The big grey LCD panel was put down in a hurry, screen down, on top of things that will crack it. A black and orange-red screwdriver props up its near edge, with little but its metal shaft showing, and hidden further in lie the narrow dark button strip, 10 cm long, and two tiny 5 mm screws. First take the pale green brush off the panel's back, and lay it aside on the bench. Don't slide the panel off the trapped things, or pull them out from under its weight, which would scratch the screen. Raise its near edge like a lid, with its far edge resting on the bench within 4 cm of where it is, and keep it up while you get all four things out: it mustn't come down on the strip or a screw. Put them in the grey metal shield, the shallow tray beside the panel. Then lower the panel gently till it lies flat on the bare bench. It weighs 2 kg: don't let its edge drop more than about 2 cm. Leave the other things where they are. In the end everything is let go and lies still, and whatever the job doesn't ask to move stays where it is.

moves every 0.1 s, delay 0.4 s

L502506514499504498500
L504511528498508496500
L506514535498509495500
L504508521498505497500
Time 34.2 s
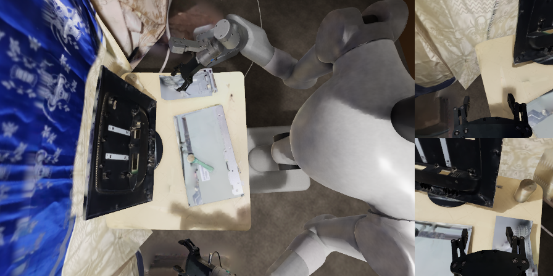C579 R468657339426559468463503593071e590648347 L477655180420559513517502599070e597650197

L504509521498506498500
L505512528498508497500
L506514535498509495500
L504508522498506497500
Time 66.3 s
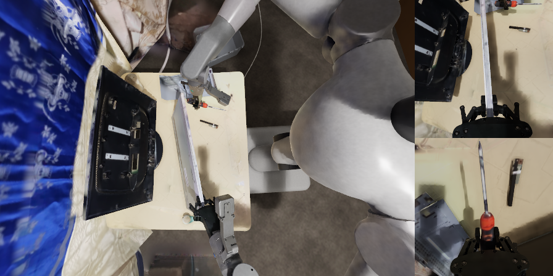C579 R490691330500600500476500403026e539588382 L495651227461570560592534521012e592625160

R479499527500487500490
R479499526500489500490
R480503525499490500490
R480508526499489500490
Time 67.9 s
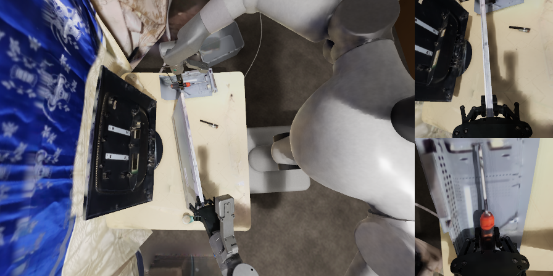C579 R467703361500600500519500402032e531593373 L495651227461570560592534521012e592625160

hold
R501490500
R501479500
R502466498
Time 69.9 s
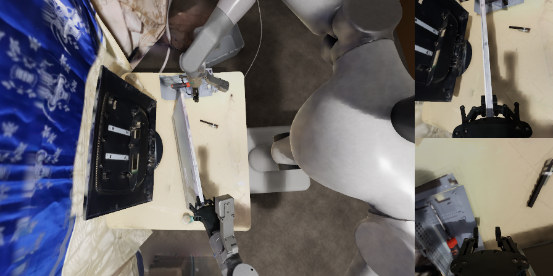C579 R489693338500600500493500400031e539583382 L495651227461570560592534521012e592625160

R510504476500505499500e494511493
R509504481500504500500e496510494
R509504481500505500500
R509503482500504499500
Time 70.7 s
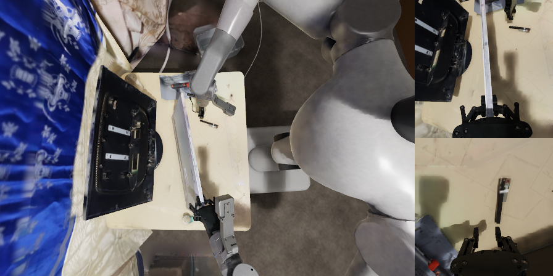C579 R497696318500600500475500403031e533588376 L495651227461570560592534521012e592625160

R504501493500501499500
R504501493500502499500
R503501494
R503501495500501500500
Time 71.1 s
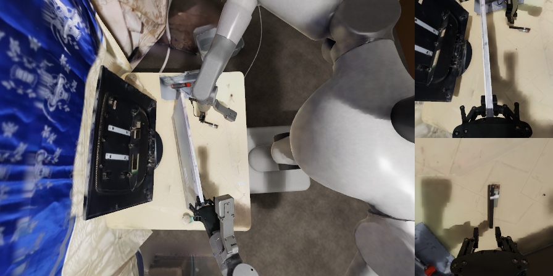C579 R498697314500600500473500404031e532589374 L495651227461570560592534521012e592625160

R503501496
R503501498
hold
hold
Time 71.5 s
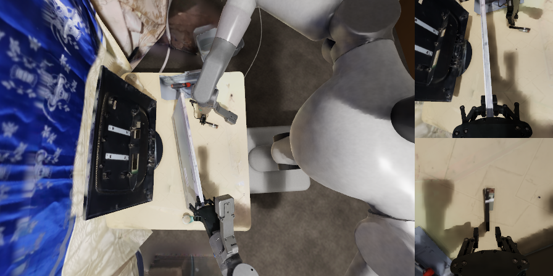C579 R499698312500600500471500404031e531590373 L495651227461570560592534521012e592625160

hold
R501510500
R501520500
R501523501
R501520501
R501516501
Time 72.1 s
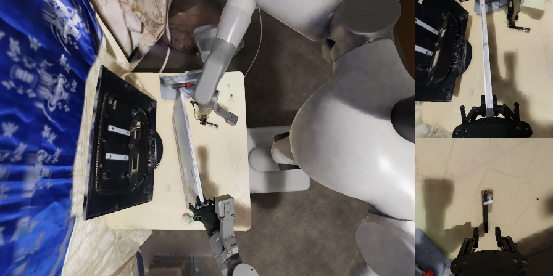C579 R499698311500600500471500404031e531591373 L495651227461570560592534521012e592625160

R501515501
R500509501501500500470
R501503501501500500470
R501501501500500500482
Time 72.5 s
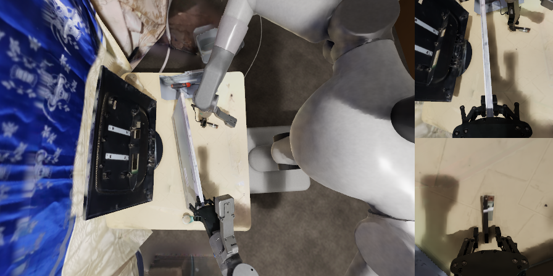C579 R499706311500600500471500404031e530594370 L495651227461570560592534521012e592625160

R500501501500500500495
R500501501500500500495
R500501501500500500495
R501491501
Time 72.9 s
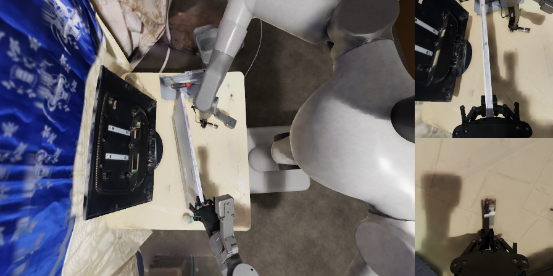C579 R499709311500600500471500404007e529595370 L495651227461570560592534521012e592625160

R501481501
R500469501
R500463500
R499476499
R498491499
hold
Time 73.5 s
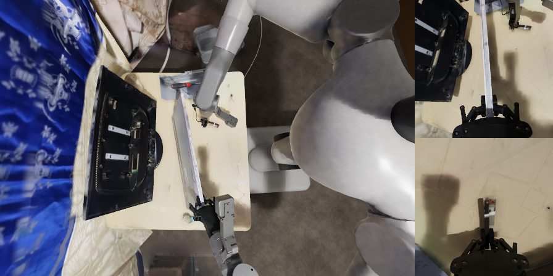C579 R501702312501600501471501404007e530593371 L495651227461570560592534521012e592625160

hold
hold
hold
hold
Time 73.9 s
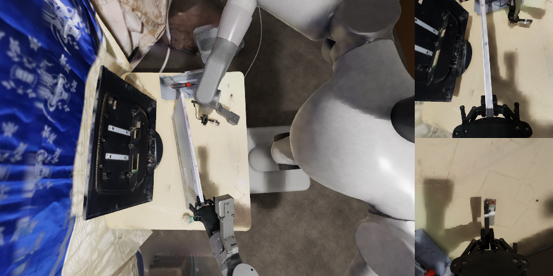C579 R501697311500600500471500404007e532589374 L495651227461570560592534521012e592625160

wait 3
R496499514500497500495
R491497528500494500495
R487497537501494500495
R492498522500497500495
R492499522500495500495
R491499529500491500495
R488499537501491501495
R493500522500495500495
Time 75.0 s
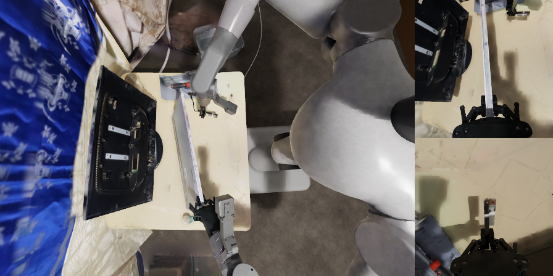C579 R497695322500600500478500402007e536587379 L495651227461570560592534521012e592625160

R493500522500494500495
R491500529500490500495
R489501536501490500495
R489503535500490500495
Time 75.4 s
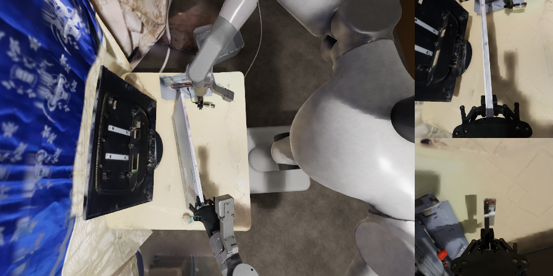C579 R494695332500600500490500401007e539585382 L495651227461570560592534521012e592625160

R489505535500490500495e508506505
R492506531501491500495e506506504
R495517524500495499495
R495526521
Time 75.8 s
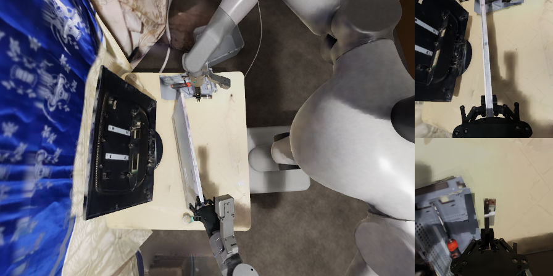C579 R489695344500600500507500400007e542584384 L495651227461570560592534521012e592625160

R499520514
R501514505
R500514501
R501511501500499500514
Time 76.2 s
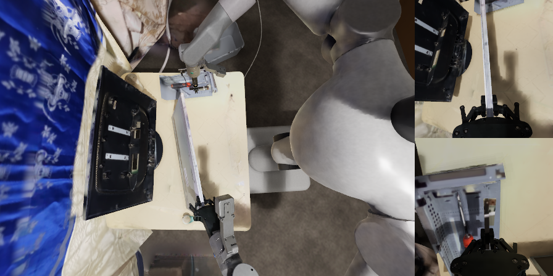C579 R485700355499600500516500401007e543586385 L495651227461570560592534521012e592625160

R502505501500499500513
R501502501500500500510
R501501501
R502501500
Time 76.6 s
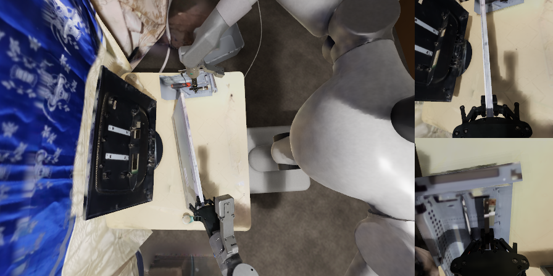C579 R485705357500600500516500401008e541589383 L495651227461570560592534521012e592625160

R502501500
R501501500
R500492501
R500482501
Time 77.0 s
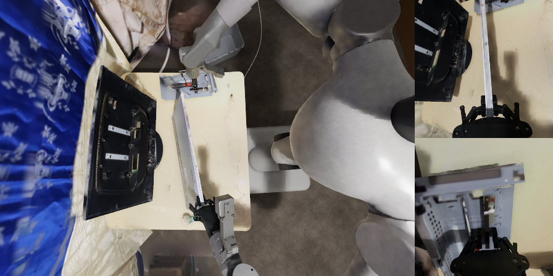C579 R485705357500600500516500401018e541589383 L495651227461570560592534521012e592625160

R499469498
R499461495
R502473482499499502500
R505488470499498502500
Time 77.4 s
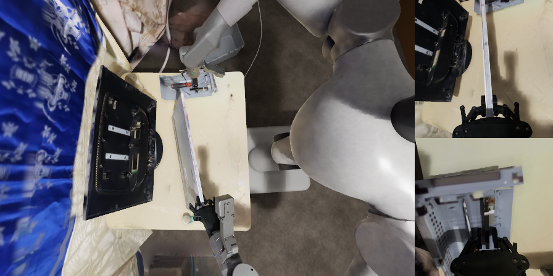C579 R486704357500600500516500401018e542588384 L495651227461570560592534521012e592625160

R509496467499498502500
R508499467
R510502465500498502500
R511504464500497502500
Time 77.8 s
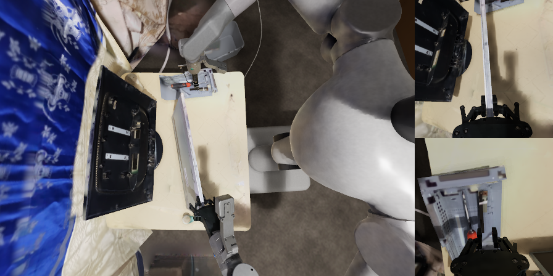C579 R487693353499600500516500401018e545584387 L495651227461570560592534521012e592625160

R513504464
R512504464499498501500
R512504464
R513504465500498501500
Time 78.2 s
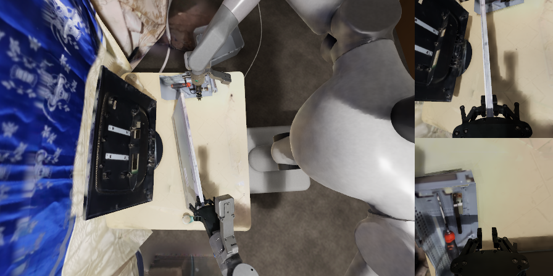C579 R490693340496600500517501402018e543584385 L495651227461570560592534521012e592625160

R512504463500498502500
R511504464499498502500
R510505463499498501500
R508505463499498501500e488516484
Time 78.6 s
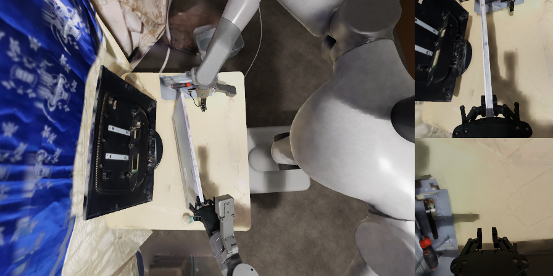C579 R496695324494600500519501402018e538587381 L495651227461570560592534521012e592625160

R508505463499497502500e488517483
R506506463
R504506462499498501500
R501506465499498502500
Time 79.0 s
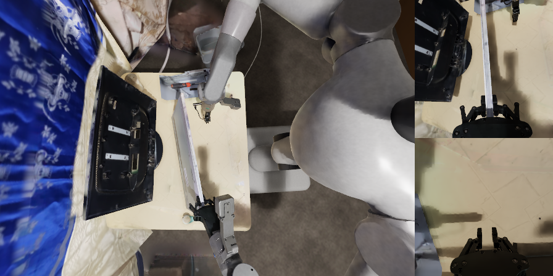C579 R499696312491600499520501402018e533590376 L495651227461570560592534521012e592625160

R501504479
R500503483
R498503483
R499503482500499501500
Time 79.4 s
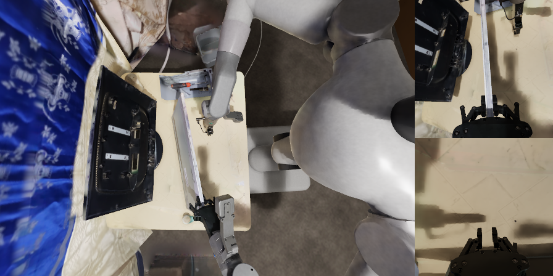C579 R501699298489599498523500403018e528595368 L495651227461570560592534521012e592625160

R499502486
R499501488
R499501490
R499501492
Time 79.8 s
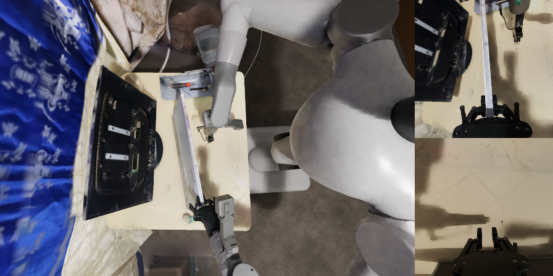C579 R501701290488599497524500403018e525598362 L495651227461570560592534521012e592625160

R500501493499500501500
R500501493
R501501492e494495491
R500500493e493494491
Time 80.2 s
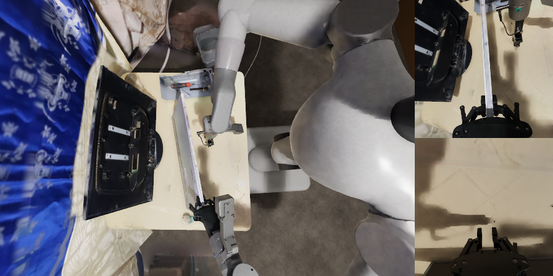C579 R501701286488599497524501403018e523599358 L495651227461570560592534521012e592625160

R497499497
R498500498
R500500499
R500499499
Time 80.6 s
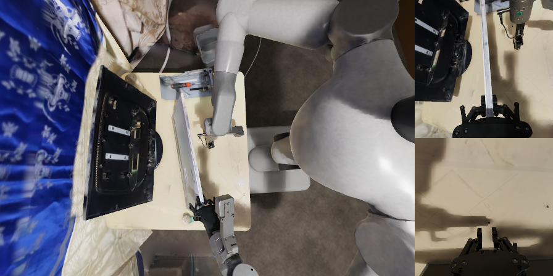C579 R501702284487599497524500403018e522599357 L495651227461570560592534521012e592625160

hold
R500502498
R499504498
R499505498
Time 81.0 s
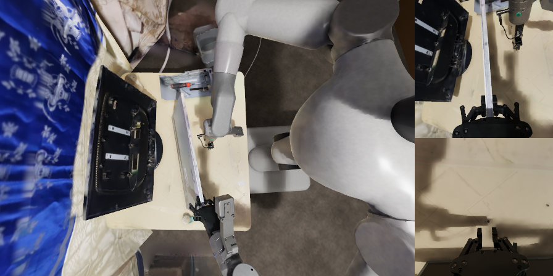C579 R501702283487599497524500403018e522599356 L495651227461570560592534521012e592625160

R499506499
R500506498
R500506499
R500506498
R500506499
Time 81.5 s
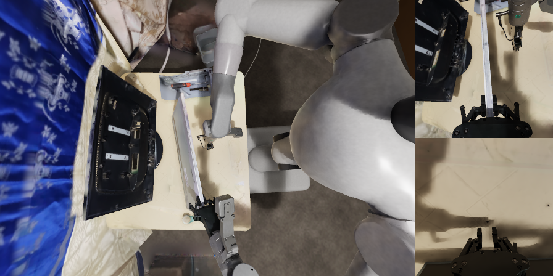C579 R500703283487599496524500403018e521599355 L495651227461570560592534521012e592625160

R500505499
R500506500
R500507500
R500506500
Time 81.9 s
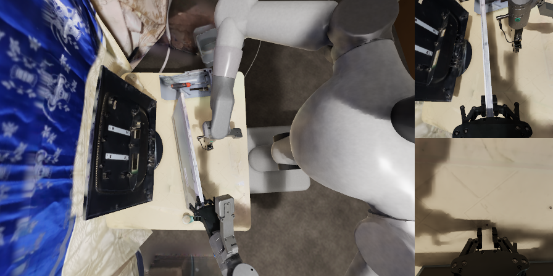C579 R500705282487599497524500403018e521600354 L495651227461570560592534521012e592625160

R500504500
R500503499
R501503499
R501503500
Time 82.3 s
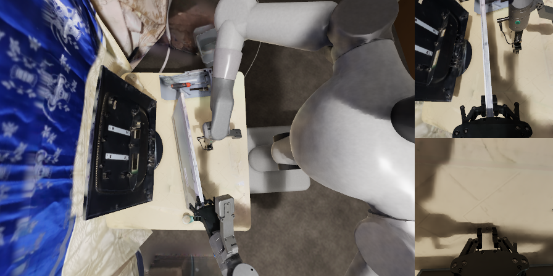C579 R500708282487599497524500403018e521601353 L495651227461570560592534521012e592625160

R500500500
hold
hold
hold
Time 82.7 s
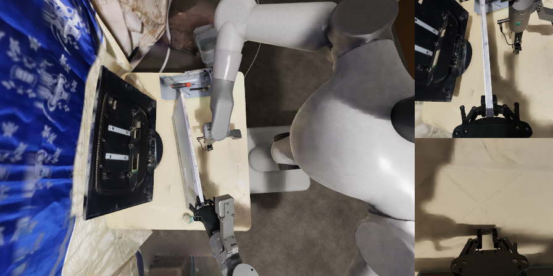C579 R500708282487599497524500403018e521602353 L495651227461570560592534521012e592625160

R500502500500500500491
R500503500500500500491
R500503500500500500485
R501502500500500500491
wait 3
